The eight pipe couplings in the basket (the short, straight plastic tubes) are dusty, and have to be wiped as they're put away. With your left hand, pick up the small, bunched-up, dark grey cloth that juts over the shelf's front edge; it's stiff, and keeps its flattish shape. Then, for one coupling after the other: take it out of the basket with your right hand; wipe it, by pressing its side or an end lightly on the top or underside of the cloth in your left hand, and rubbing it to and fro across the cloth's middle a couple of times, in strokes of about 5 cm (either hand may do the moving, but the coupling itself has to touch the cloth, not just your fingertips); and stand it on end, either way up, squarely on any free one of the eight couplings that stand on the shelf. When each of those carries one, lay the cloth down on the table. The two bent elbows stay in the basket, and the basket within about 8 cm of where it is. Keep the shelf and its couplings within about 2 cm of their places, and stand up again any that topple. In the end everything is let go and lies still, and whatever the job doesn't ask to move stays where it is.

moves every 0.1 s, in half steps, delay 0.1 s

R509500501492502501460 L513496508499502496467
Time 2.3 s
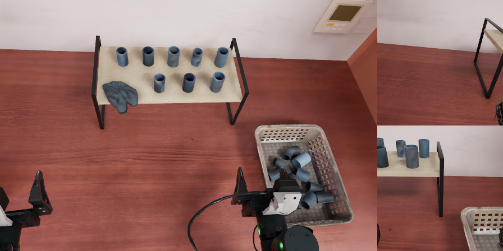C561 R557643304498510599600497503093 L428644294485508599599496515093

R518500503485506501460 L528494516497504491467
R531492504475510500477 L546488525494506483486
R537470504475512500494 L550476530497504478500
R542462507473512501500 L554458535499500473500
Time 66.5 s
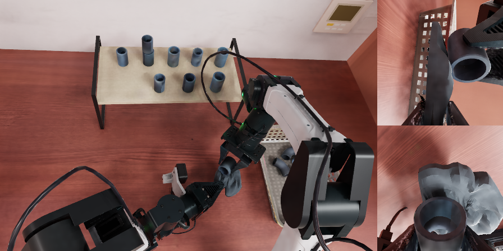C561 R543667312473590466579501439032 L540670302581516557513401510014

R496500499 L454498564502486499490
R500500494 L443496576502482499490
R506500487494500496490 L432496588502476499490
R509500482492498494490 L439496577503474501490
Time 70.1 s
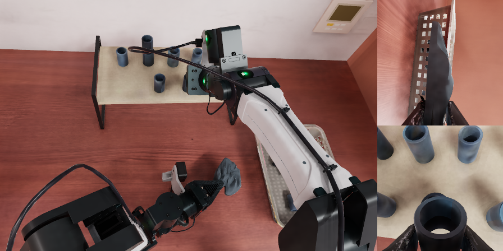C561 R519635361480571567597508521032 L540670302581516556513401509014

R482462510520486497490
R481462513521488499490
R479462513521488499490
R480468511516488499490
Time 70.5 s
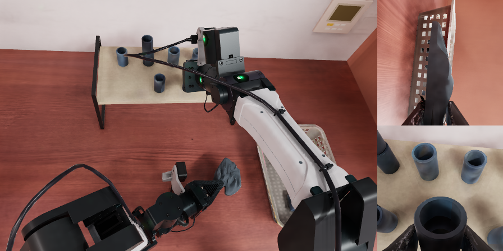C561 R517633364479566572597504525032 L540670302581516556513401509014

R480472511516488499490
R481474513516490499490
R480480511515490499490
R482482508510490499490
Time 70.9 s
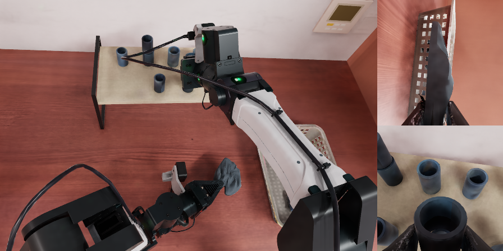C561 R515631367477560576596501528032 L540670302581516556513401509014

R486484503508492499490
R487480500507492502490
R487478498507492502490
R489478497505492503490
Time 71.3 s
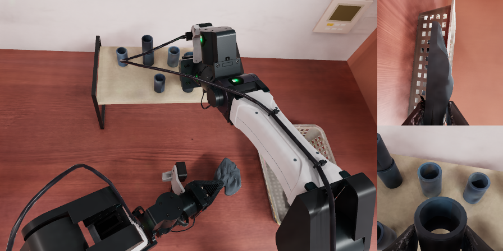C561 R515632367477560577596499529032 L540670302581516556513401509014

R489478497505494503490
R489478497505494503490
R491478497505496503490
R493480498503496503490
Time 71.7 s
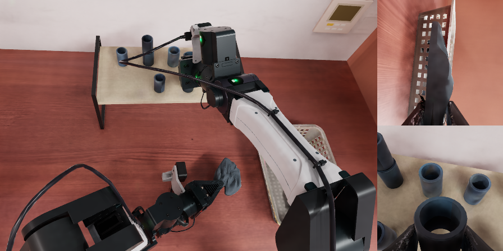C561 R514632367477560577595499530032 L540670302581516556513401509014

R495482497
R497482499
R500482500
R500482500
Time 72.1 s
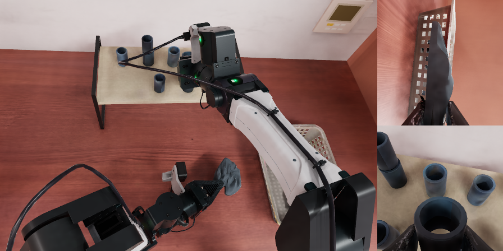C561 R514632367475560576595499531032 L540670302581516556513401509014

R500482500
R503482501
R503482501
R503486501
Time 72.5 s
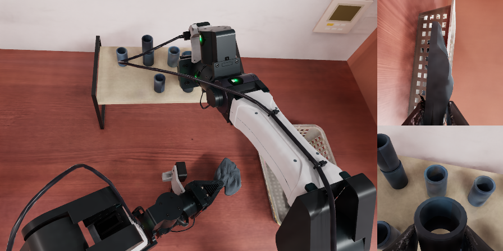C561 R514631367475559577595500531032 L540670302581516556513401509014

R503494501
R502500499
hold
hold
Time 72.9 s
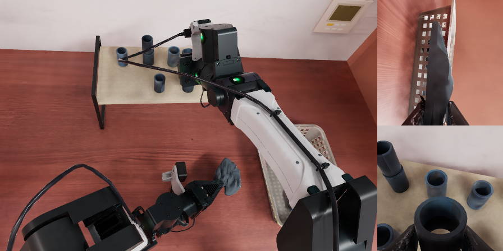C561 R514629367475558577595500531032 L540670302581516556513401509014

R493502517507502502490
R486500534511504503490
R475504559518508504490
R468520574518510504490
R473544559509508501490
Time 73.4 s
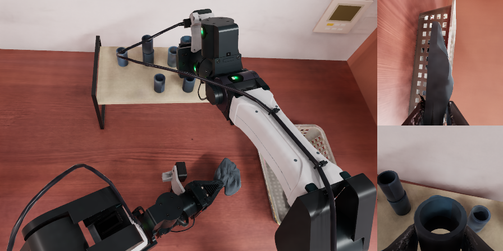C561 R511622373473546584595500531032 L540670302581516556513401509014

R477554558506510500490
R478542562509512503490
R477534563512512504490
R483540544504510501490
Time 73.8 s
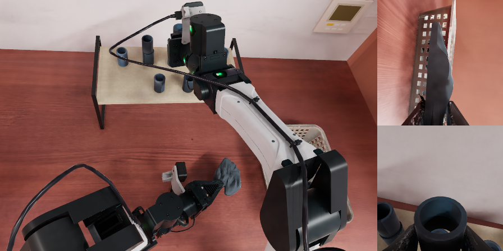C561 R507623383474537589596499529032 L540670302581516556513401509014

R492558526497508499490
R497564518496508499490
R498570513494506500490
R499582509489506497490
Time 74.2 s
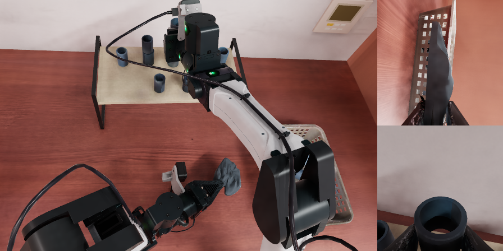C561 R505623386475531592596498527032 L540670302581516556513401509014

R497592505487504498490
R499596504486504496490
R499600503486504496490
R499600503486504496490
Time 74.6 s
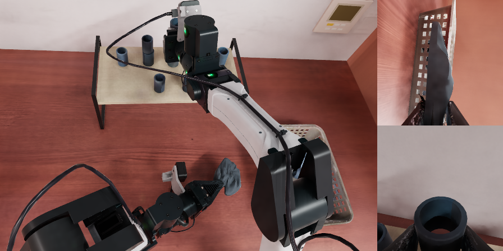C561 R505624387475530592596499527032 L540670302581516556513401509014

R501596502484504497490
R501590502484504497490
R501582502486504496490
R501578502486504496490
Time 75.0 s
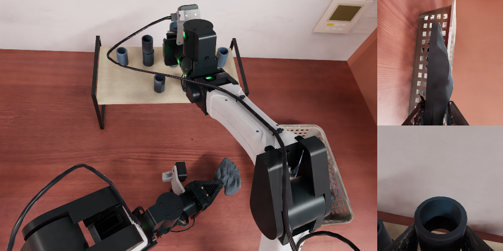C561 R505627387475530592596499527032 L540670302581516556513401509014

R500580500486504496490
R500580500486504496490
R500580500486504496490
R500568500487504498490
R500538500493504498490
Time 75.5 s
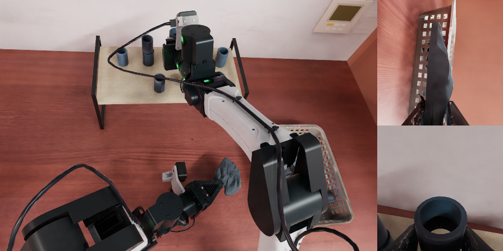C561 R505636387477536590597498526032 L540670302581516556513401509014

R500506500
R500494500
R500494500
R500494500
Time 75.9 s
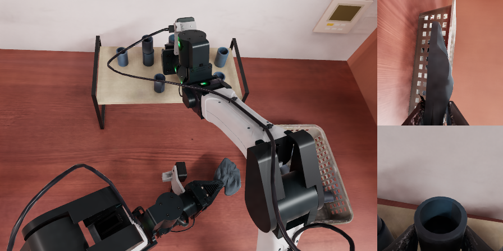C561 R505637387478537590597498524032 L540670302581516556513401509014

R500494500
R500496500
R500496500
R500496500
R500496500
R500496500
hold
R500496500
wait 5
R500502500
R500510500
R499512498
R501516497
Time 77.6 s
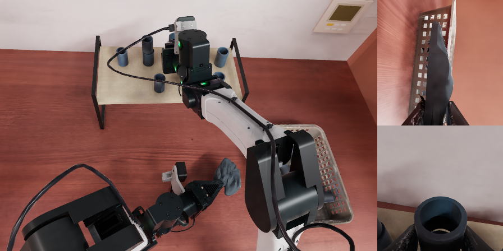C561 R505636388478535591597499524032 L540670302581516556513401509014

R499514498497498499515
R499512498497498499515
R499512498497498499513
R499512498
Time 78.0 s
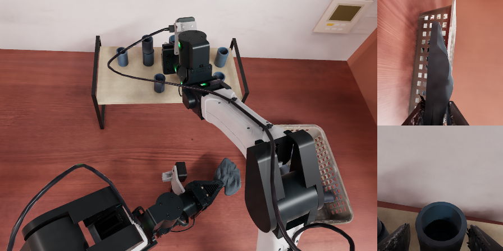C561 R505637388478535591597499524045 L540670302581516556513401509014

R501512497
R502510499
R501462502508500504500
R499410503517500507500
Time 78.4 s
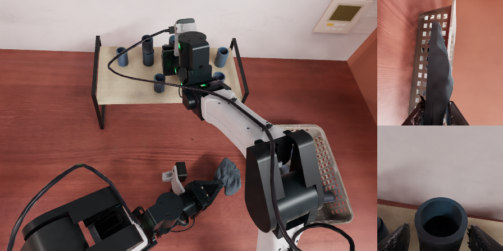C561 R505638387478536591597499524046 L540670302581516556513401509014

R508414478509506508500
R518416454500512506500
R533416434494518508495
R547428427492524509495
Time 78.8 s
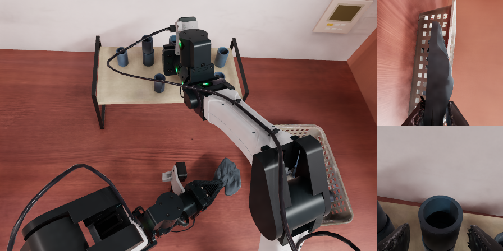C561 R507632381480540590598499522044 L540670302581516556513401509014

R553446438490526508500
R565466447490528508500
R572476451490530508500
R584482449488532508500
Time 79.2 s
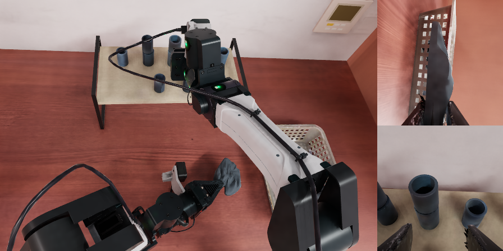C561 R514630371489548587599502512041 L540670302581516556513401509014

R570476464494526508500
R577476466495528510500
R585482459491530509500
R593488450488534508500
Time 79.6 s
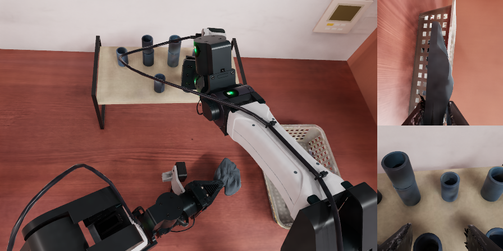C561 R523631364497556583600504501041 L540670302581516556513401509014

R571478468496528508500
R571478466497528509500
R579488459491530509500
R590492449489532510500
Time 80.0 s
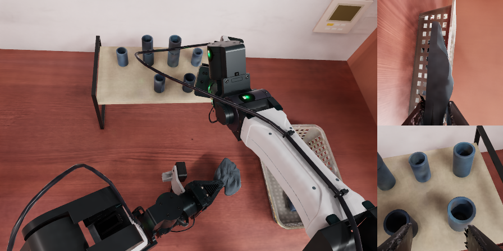C561 R533632357505563577599506489041 L540670302581516556513401509014

R569482466496526508500
R568484465497526509500
R573492459492528509500
R587498450489532510500
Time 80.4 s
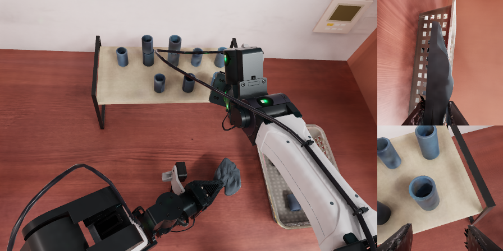C561 R542633351510568572597508479041 L540670302581516556513401509014

R565488466497526509500
R562490465497526511500
R567496454494528513500
R579502446490530514500
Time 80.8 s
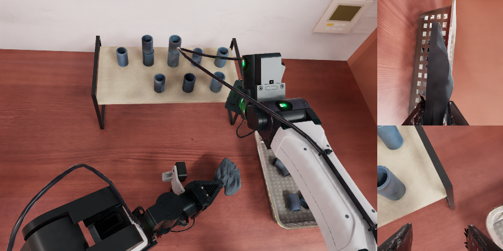C561 R553635344518575564593509464041 L540670302581516556513401509014

R558494464496524512500
R553494463496522512500
R559502457492524513500
R573504448491530516500
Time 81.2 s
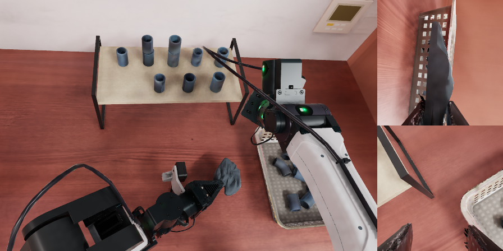C561 R563637337521580556587510452041 L540670302581516556513401509014

R575502448492532515500
R573502446493532517500
R570504445493530517500
R570504445493530517500
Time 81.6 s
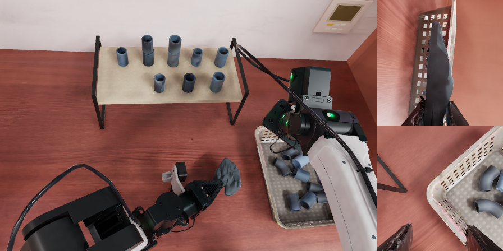C561 R575640329524585546577512438041 L540670302581516556513401509014

R568506446493530517500
R565506449493528517500
R565506447493528517500
R565506447494530519500
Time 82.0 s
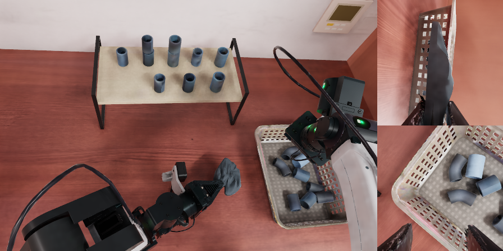C561 R586642321524590537567513427041 L540670302581516556513401509014

R563506449493528517500
R565506453495528516500
R565506455495528516500
R565508460495526516500
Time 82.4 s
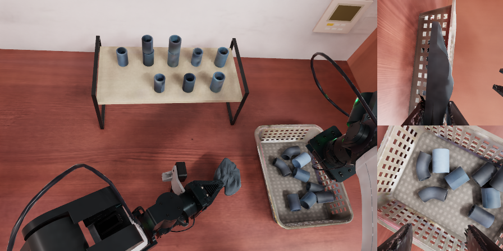C561 R598645310521594527549513414041 L540670302581516556513401509014

R565504461495526516500
R570500464497526516500
R568496465499524515500
R566498465499524515500
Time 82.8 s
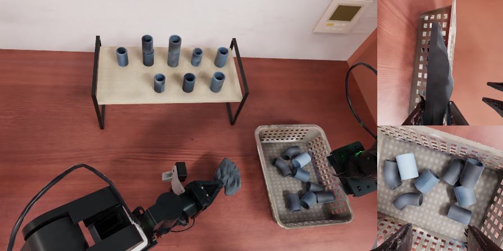C561 R609649302515597518533513406041 L540670302581516556513401509014

R561498469498522513500
R556496473499518511500
R549496477499516509500
R534490489501510504500
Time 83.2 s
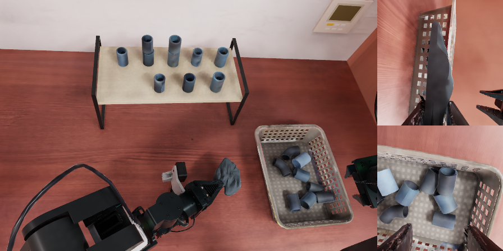C561 R617651296509599514520512403041 L540670302581516556513401509014

R521500499503504503500
R512506504
R509512503
R509516501503500503500
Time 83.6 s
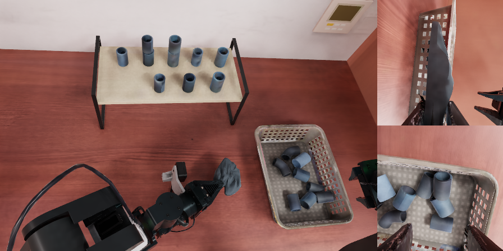C561 R619651297509599515519513403041 L540670302581516556513401509014

R503522497
R503524495500500506500
R503522495500500506500
R505520496
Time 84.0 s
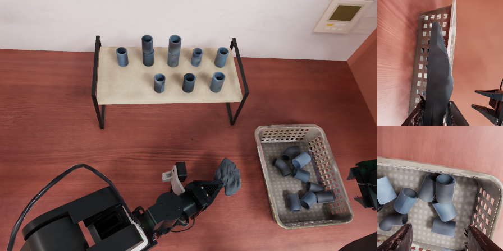C561 R618654297507599515519514403041 L540670302581516556513401509014

R505516496
R504510494
R504508494
R504506494
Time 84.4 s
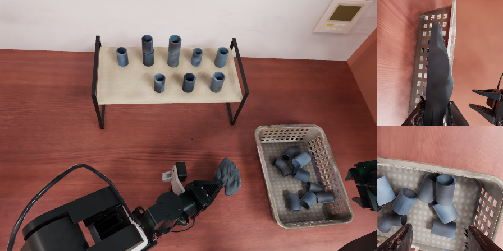C561 R618655297506599516519514403041 L540670302581516556513401509014

R504506494
R504506494
R504504494
R501504497
hold
R500500500
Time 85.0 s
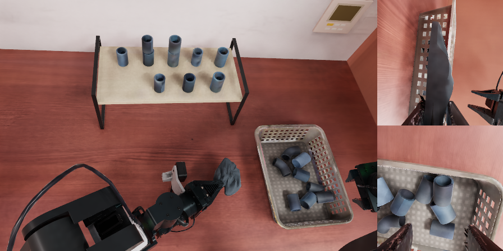C561 R619656296505599515518514403041 L540670302581516556513401509014

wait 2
R499520503503502501500
R497544505505502503500
R492568503504502507500
R489578504504502507500
R488564502504502507500
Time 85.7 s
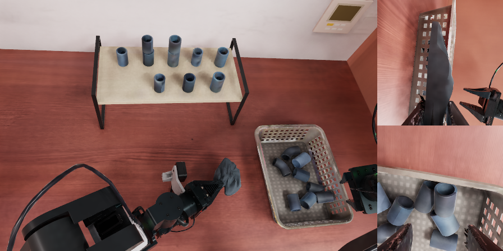C561 R619664298506598519518517403041 L540670302581516556513401509014

R488554502502502506500
R495544504
R495542504
R494532502
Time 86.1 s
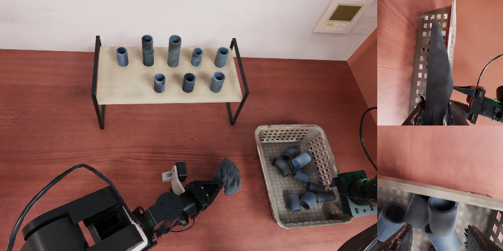C561 R619675298504598520518519404041 L540670302581516556513401509014

R495526504
R496522506500504500500
R495520504
R492520503
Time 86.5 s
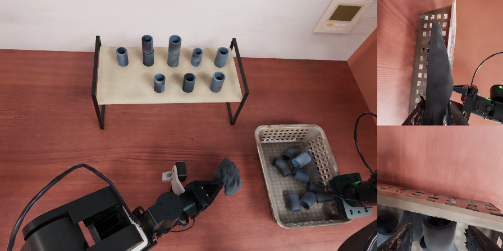C561 R619679298504598520518519404041 L540670302581516556513401509014

R495518504497502499500
R495518504
R497518503
R495512504
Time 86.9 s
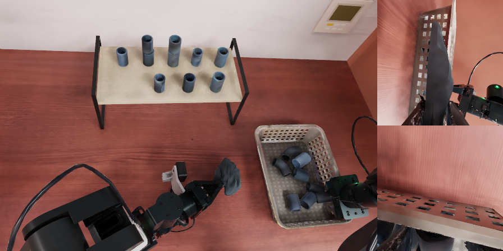C561 R619681299505598521518520404041 L540670302581516556513401509014

R494506502
R494502502
R495502504
R495502504
R495502504
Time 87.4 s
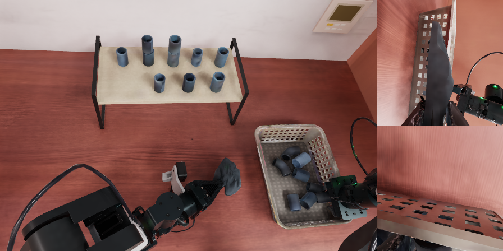C561 R619682298504598520517519403041 L540670302581516556513401509014

R495500504
hold
hold
hold
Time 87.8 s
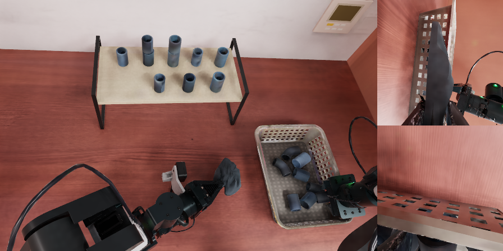C561 R618682299504598520517519403041 L540670302581516556513401509014

hold
hold
R500500500500500500460
R500500500500500500460
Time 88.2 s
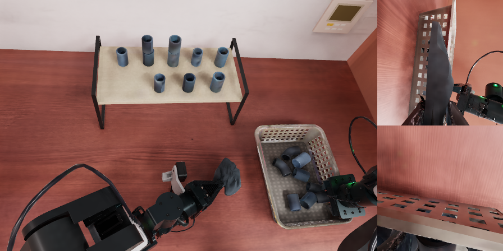C561 R618682299505598520517519403035 L540670302581516556513401509014

R500500500500500500472
R500500500500500500472
R500500500500500500472
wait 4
R506468504503500497490
R511436507506500494490
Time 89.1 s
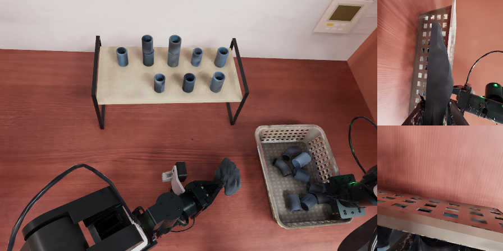C561 R618682299504598519517518403029 L540670302581516556513401509014

R504404511505494496490
R503376520509486495490
R477382533508476499490
R449402536504464505490
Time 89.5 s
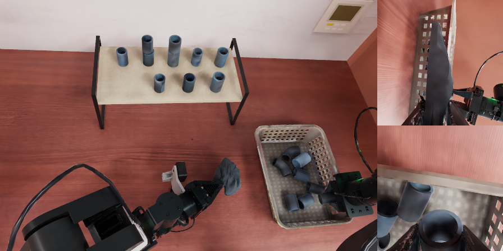C561 R615672297500599515518515403029 L540670302581516556513401509014

R439436537503464508490
R442460536505470509490
R445472531503474509490
R444478529503476509490
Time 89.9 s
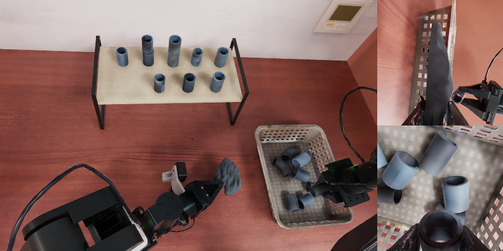C561 R604666300490599509532511406029 L540670302581516556513401509014

R435478532501474510490
R426480531500474513490
R420482533499474515490
R420484533497474516490
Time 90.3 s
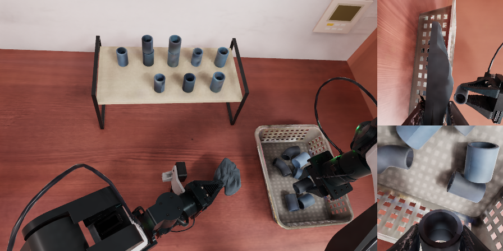C561 R590665303482598501547509412029 L540670302581516556513401509014

R418486534495474516490
R418486534494476515490
R418486534494478513490
R417484534492480513490
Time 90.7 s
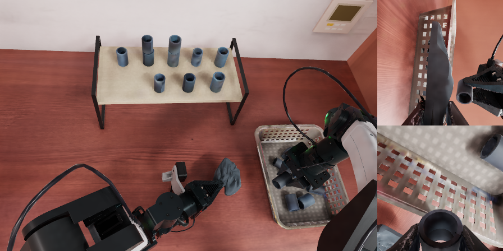C561 R576664306476597490560506420029 L540670302581516556513401509014

R417484534492480513490
R415486535492480513490
R415486535490480514490
R414486533489482512490
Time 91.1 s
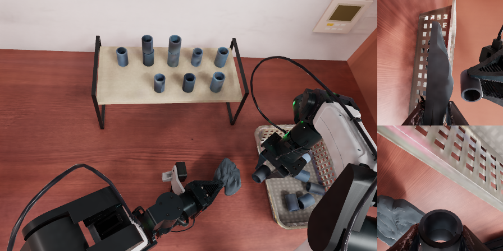C561 R564664309474594479570503428029 L540670302581516556513401509014

R420494531491484511490
R429498528493488511490
R441500524495492510490
R454498520497496509490
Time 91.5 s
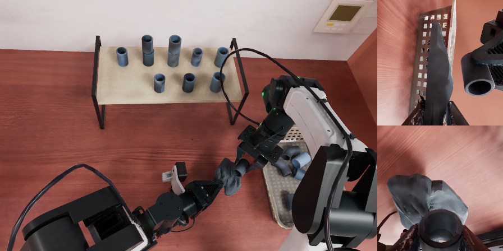C561 R552665312474591469578501437029 L540670302581516556513401509014

R465502516499498509490
R473506513501500508490
R477508512502502506490
R478508511502502506490
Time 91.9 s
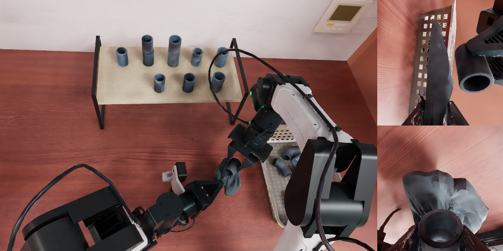C561 R547666313473590466579501439029 L540670302581516556513401509014

R479510507500502506490
R480512504498502507490
R482514502497502505490
R483512499497502505490
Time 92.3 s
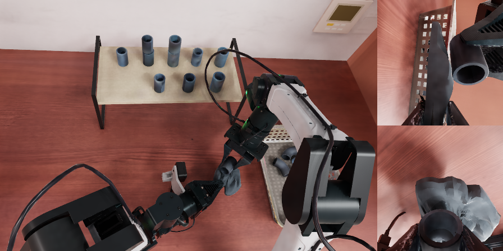C561 R545668314473591467580502440029 L540670302581516556513401509014

R487508498497502505490
R487506498497502505490
R489506497497502505490
R489506497497502505490
